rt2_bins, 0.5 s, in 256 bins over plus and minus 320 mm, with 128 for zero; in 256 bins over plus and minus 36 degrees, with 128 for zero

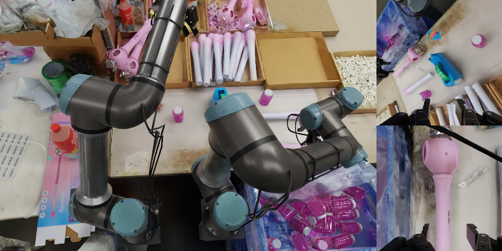R 289 -525 139, -1 8 -100, 100 -1 -1, 59. L 624 -67 404, -32 -48 -82, 45 68 -58, 41. Camera -120 12 1146, 43 -5 -90, -6 -100 3

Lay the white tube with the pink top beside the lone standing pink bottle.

0 136 117 158 128 128 128 85 128 128 128 128 128 128 138
